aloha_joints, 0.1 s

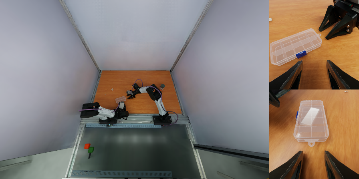R joints 40 131 77 -6 -53 -55, 278 98 13, -28 80 -52, 94 33 -1, 36. L joints -83 73 10 -3 -59 -61, 163 149 49, 87 -11 -48, -13 -99 -2, 41. Camera -162 6 967, 50 0 -86, 0 -100 0
[-1.446, 1.268, 0.179, -0.060, -1.024, -1.073, 0.44, 0.693, 2.292, 1.341, -0.113, -0.920, -0.964, 0.39]

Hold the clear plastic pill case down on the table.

[-1.446, 1.268, 0.179, -0.060, -1.024, -1.073, 0.43, 0.711, 2.308, 1.365, -0.107, -0.941, -0.943, 0.39]
